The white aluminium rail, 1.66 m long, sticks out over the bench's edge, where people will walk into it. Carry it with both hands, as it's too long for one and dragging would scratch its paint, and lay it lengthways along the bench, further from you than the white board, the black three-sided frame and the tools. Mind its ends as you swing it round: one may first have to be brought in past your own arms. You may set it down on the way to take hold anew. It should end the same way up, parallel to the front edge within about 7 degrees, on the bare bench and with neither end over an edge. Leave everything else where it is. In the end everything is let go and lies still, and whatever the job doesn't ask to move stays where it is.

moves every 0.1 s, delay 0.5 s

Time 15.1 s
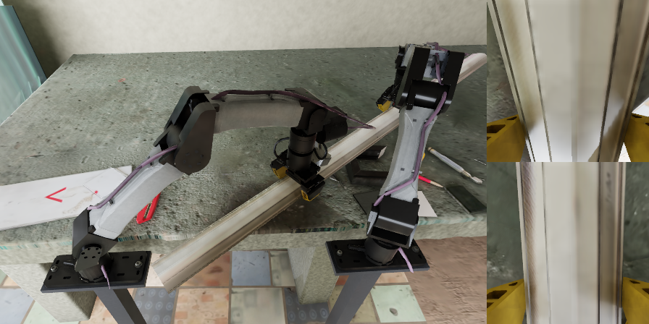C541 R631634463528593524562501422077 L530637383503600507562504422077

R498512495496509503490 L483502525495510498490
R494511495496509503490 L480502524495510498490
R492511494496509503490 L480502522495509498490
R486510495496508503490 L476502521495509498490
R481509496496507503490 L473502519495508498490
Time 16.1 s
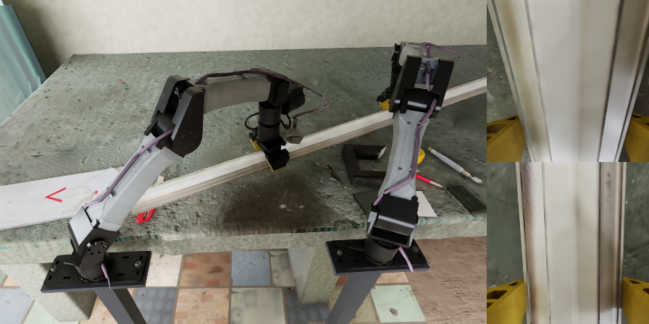C541 R629635465533593516542501409077 L512639411504600506542504409077

R473501489498507503490 L469486512497508494490
R474495488499507502490 L470486512498508493490
R475488489500507500490 L471484513499507493490
R475482490501507500490 L472483514500507492490
R475481491502507499490 L472483514501507492490
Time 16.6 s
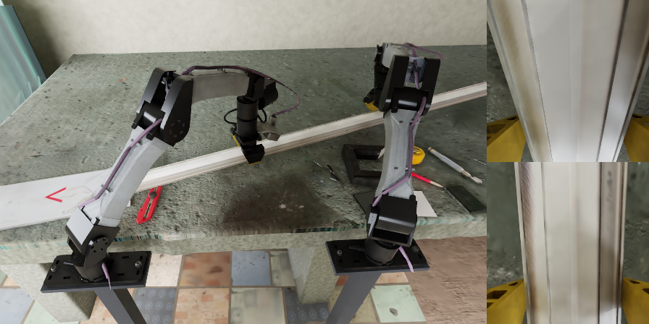C541 R617638465532594511534499406077 L496641420500600503534502406077

R473482491501506499490 L471483513500507492490
R472485491501506499490 L470484511500506492490
R471486491501506499490 L471485510499506492490
R471487490500505499490 L470485508499506492490
R471486490500505499490 L470485508499506492490
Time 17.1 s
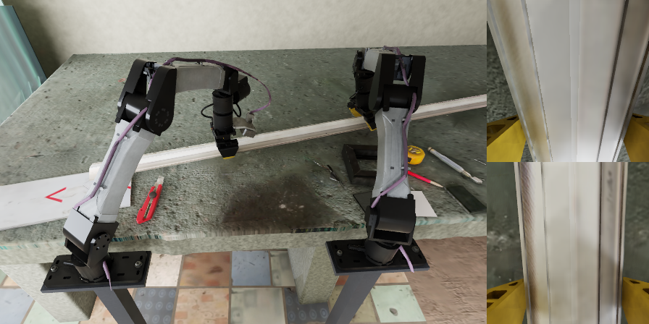C541 R603641462532595507527498404077 L478642427499600501527501404077

R471485491500505499490 L471485506499505492490
R471485491500505499490 L471485506499505492490
R470485491500505499490 L472485506498505491490
R471485492500505498490 L473485507498505491490
R471485493500505498490 L472485507498505491490
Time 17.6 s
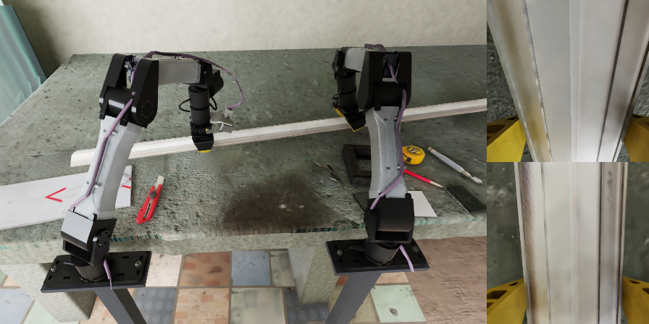C541 R587641460532595505520498402077 L461642434499600501520501402077

R471487494500505498490 L472486508498505491490
R472492493499504498490 L474490506497505491490
R471501492497504499490 L474497505495505492490
R471508492496504498490 L474504504493505492490
R479513493495503498490 L482508500492504491490
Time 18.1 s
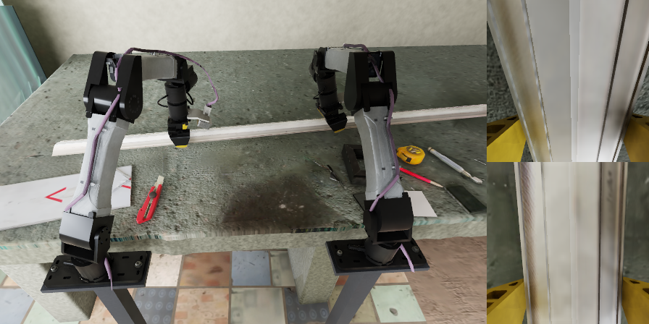C541 R571639458532595503513499401077 L443641441499600502513502401077

R482518493494503498490 L486514497491503491490
R487520493494502498490 L490516493491502491490
R490519495494501498490 L494516493491502491490
R495521496495501498490 L499517491491501491490
R499520498496500498490 L504516491492500491490
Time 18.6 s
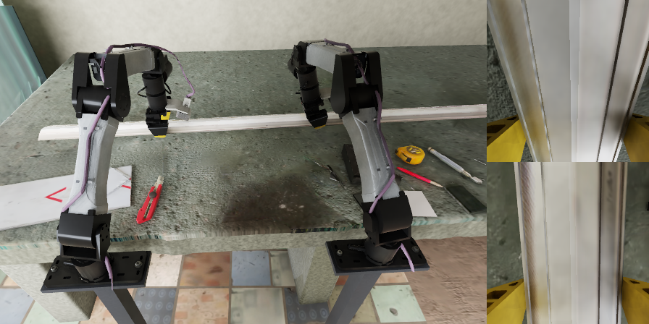C541 R556636457533594506506504400077 L427638449499600507506507400077

R503520498496499498490 L507515489492500492490
R506520498496499498490 L509514489493499492490
R506520499496499498490 L509514488493499492490
R506519499496499498490 L510514487493499492490
R507520499496499498490 L510515486493499492490
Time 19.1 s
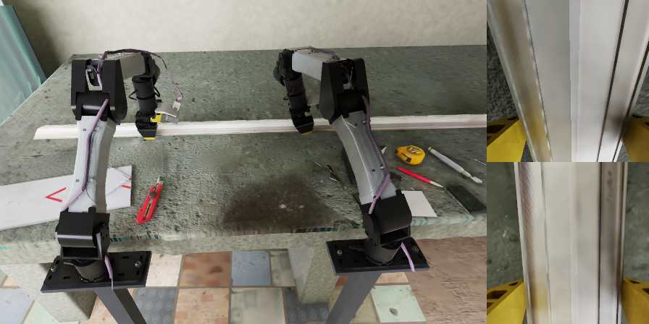C541 R549641455533594503503502400077 L420643452500600505503505400077

R507522498495499498490 L511517486492499492490
R507521498495498498490 L511515486492499492490
R508518498495498498490 L511512486492499492490
R508517497495499498490 L511510485492499492490
R508515497495499498490 L511509484492499492490
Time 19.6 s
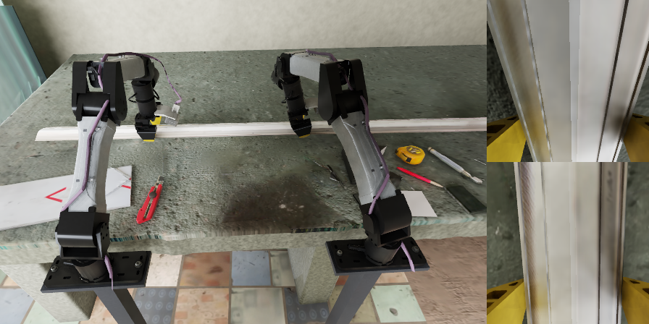C541 R548644455533594503502502400077 L419646453500600505502505400077

R508515497495499498490 L511509484492499492490
R508515497495498498490 L511509484492499492490
R508515497495498498490 L511508485492499492490
R508513498496499498490 L511506486493499492490
R506509498497498499490 L511503487494499492490
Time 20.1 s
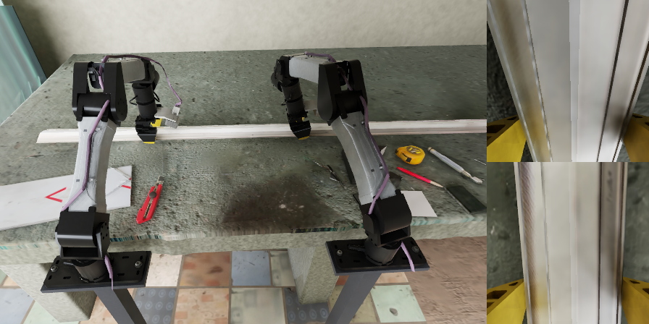C541 R548646455533594503502502400077 L419648453500600505502505400077

R506505499498498498490 L511501489495499493490
R506503499 L511501491496499494490
R505500501 L510500493497500495490
R503499501 L507500495498500497490
R502499501 L506500497
R502499501 L506500497
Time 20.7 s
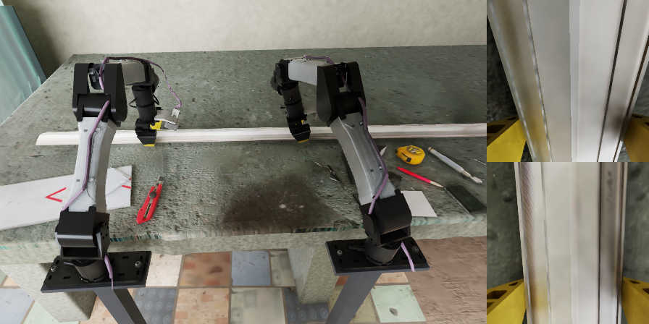C541 R548649454533595500503499400077 L420650451503600501503501400077

R502499501 L505500497
R502499501 L503500497
R502499501 L502500497
R502499501 L502500497
R502499501 L502500497
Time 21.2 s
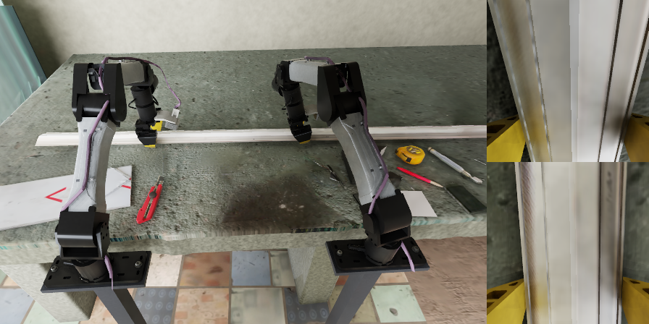C541 R549650454533594499503498400077 L420650450505600500503500400077

R502499501 L502500497
R501499501 L501500498
L501500498
L500500498
hold
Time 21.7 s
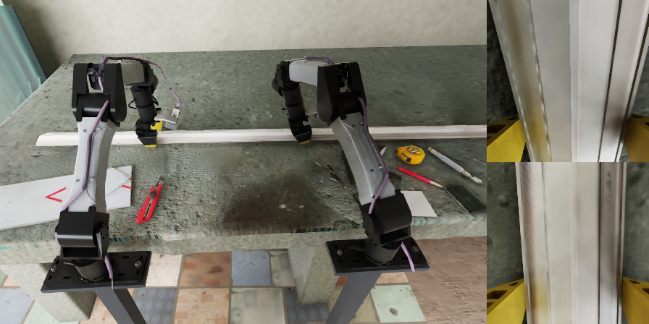C541 R550650454534594499503498400077 L421650450506600500503500400077

hold
hold
L499499499
L498499499
R499499501500500501518 L499499499500500501518
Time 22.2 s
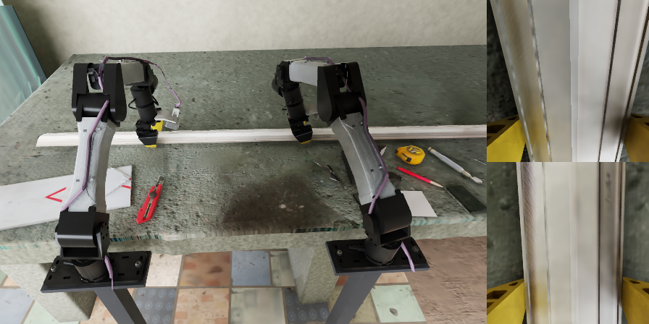C541 R550650454535594499504498400077 L421650450508600500504499400077

R499499501500500501518 L498499499500500501518
R499499501500500501517 L498499499500500501516
R494502494497502504500 L497500507503501502500
R494502493497503505500 L497500508503502503500
R494503494497503505500 L496500508504503503500
R494495494497503505500 L496493509504503504500
R494488494497502505500 L495485510505503504500
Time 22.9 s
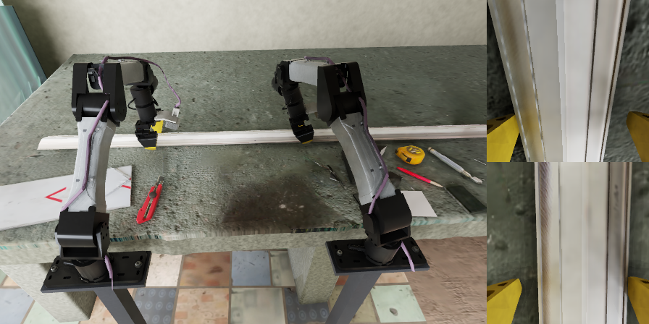C541 R551649457538592503506501400094 L422649447509599496506496400094

R496474493497502504500 L496469509505503504500
R499466486495502502500 L495455511507503503500
R502459475493502501500 L495443507509503503500
R505458464492502501500 L494439502511502504500
R507462453491502500500 L493441493512502504500
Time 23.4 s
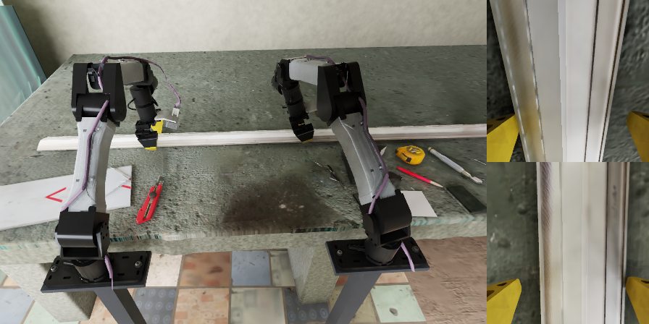C541 R550647457537593504506502400094 L422649446510599494506493400094

R507461448493502501500 L492438489515502504500
R505473460495502502500 L492450499517502504500
R501488475496502502500 L493465514517502504500
R497502487495502502500 L493480525517502504500
R496511488493502501500 L493488527516502504500
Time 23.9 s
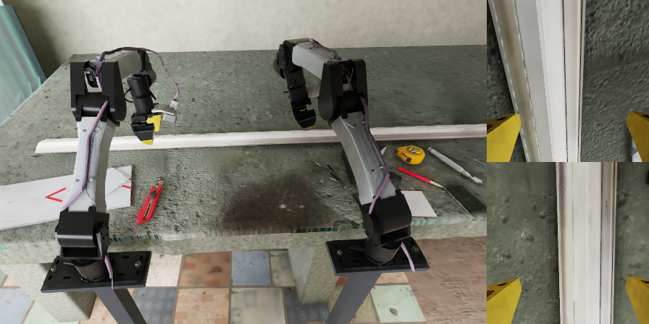C541 R551631454536593505506503400094 L423637438511598484506484402094

R496512488493502501500 L493488528516502504500
R496512488493502501500 L492488528516502504500
R497511489494501501500 L493488528516502504500
R499511491495501500500 L493488526515502504500
R500509494496501500500 L494488523513501503500
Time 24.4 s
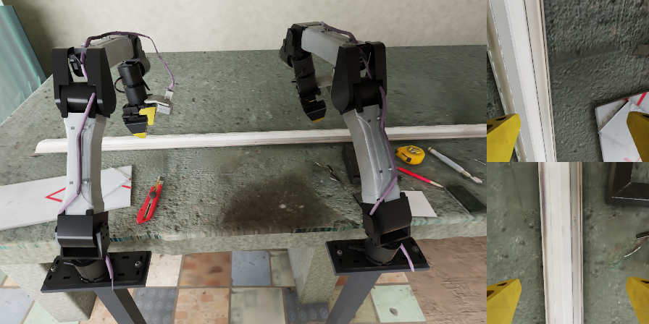C541 R553621448535593506505505400094 L423627431511598485506484401094

R500505498 L496490518511501502500
R500502500 L497494513507500501500
L499499507504500501500
L500502503
L500503500
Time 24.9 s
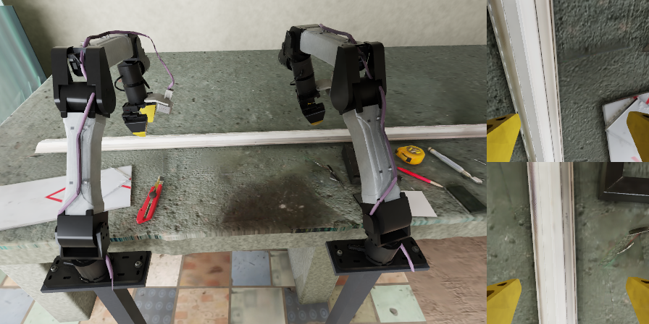C541 R552623445534594501504500400094 L422626435508599492504492400094

L500503498
L500503497
L500503497
L500503497
L501502497
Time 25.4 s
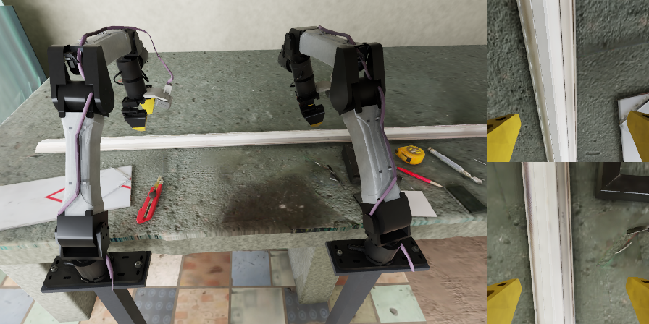C541 R552624444534594500503499400094 L421624439507600500503500400094

L501502497
L500502498
L500501498
hold
hold
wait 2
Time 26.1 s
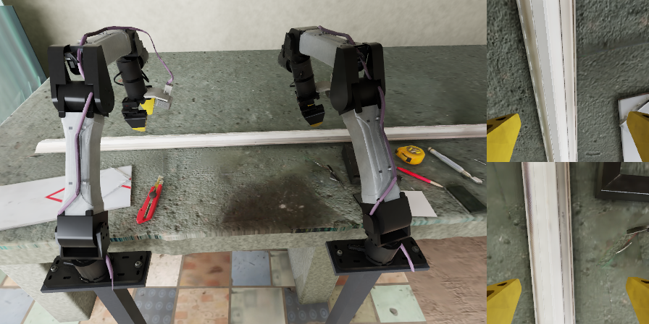C541 R552624444534594500503499400094 L421624439507600500503499400094

hold
hold
hold
hold
hold
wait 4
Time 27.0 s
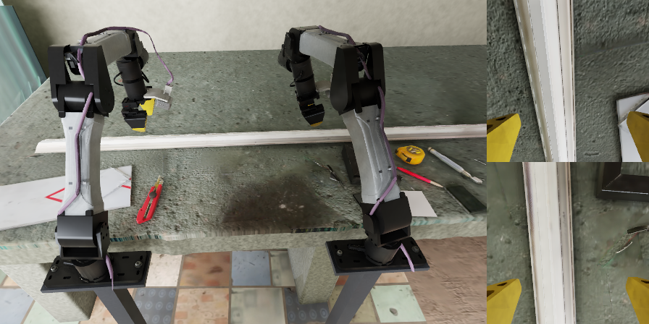C541 R552624445534594500503499400094 L421624438507600499503499400094

done
